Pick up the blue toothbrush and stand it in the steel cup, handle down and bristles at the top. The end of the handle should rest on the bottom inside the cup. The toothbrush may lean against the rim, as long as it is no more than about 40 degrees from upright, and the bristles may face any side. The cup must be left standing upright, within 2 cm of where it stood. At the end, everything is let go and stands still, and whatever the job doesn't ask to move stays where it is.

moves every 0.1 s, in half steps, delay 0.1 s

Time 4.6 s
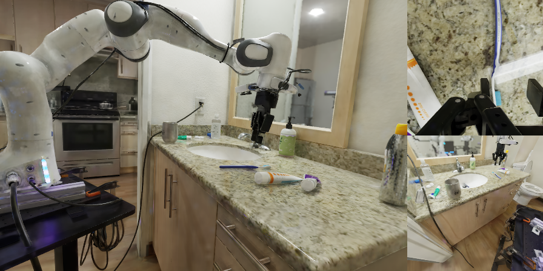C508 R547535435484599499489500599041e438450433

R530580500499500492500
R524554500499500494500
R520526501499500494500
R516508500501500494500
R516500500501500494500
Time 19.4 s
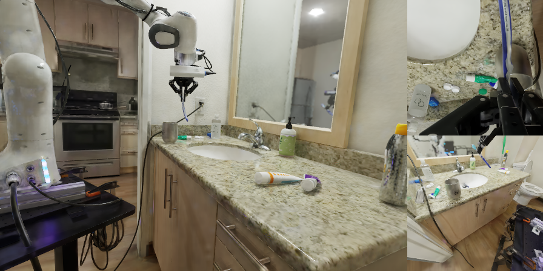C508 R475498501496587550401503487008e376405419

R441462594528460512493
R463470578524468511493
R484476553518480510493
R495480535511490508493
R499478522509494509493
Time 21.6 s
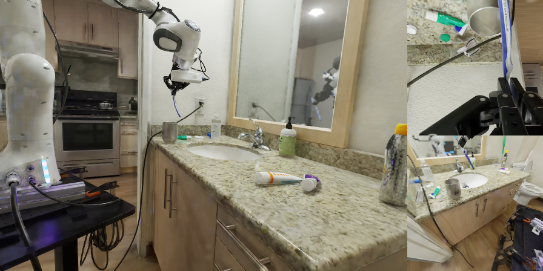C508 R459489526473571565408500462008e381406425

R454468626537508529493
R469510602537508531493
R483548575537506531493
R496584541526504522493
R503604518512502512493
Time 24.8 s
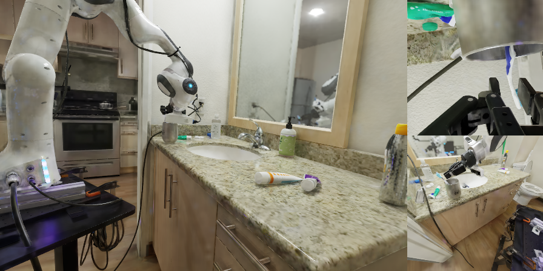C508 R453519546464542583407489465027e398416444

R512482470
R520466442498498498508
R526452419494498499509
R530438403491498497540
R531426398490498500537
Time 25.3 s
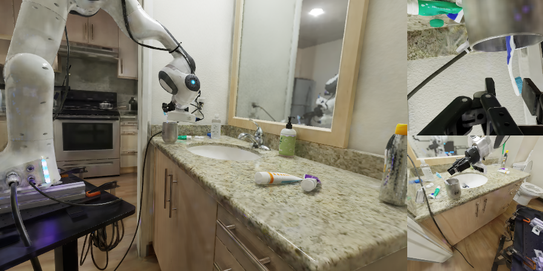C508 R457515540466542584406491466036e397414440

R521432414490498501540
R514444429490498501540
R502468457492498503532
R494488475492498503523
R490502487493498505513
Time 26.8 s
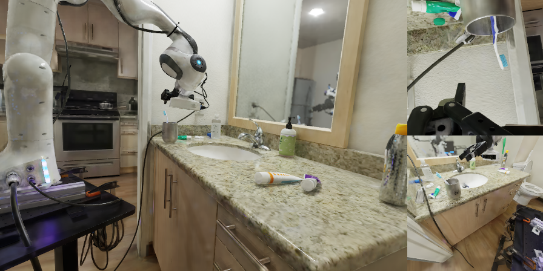C508 R461504525465546581407489466089e392410431

hold
hold
hold
hold
hold
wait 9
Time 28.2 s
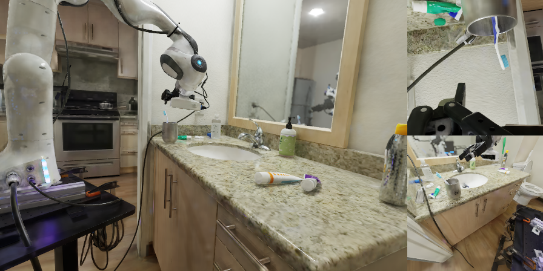C508 R461504526465547581407489466089e393410432

done
